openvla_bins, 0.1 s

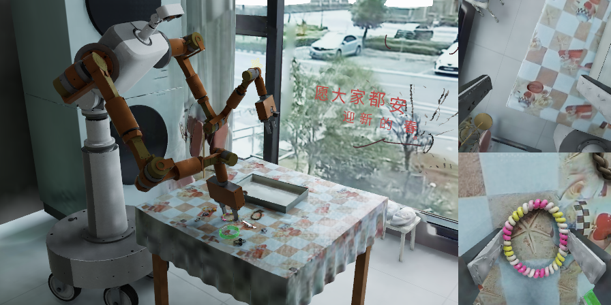R 5 245 1863, 18 85 49, 69 25 -68, 56. L 206 -116 2293, 27 94 22, -36 31 -88, 84. Camera 881, 0 -94 -34

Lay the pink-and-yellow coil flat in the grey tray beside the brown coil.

128 125 127 128 128 128 157 128 128 128 128 128 128 254
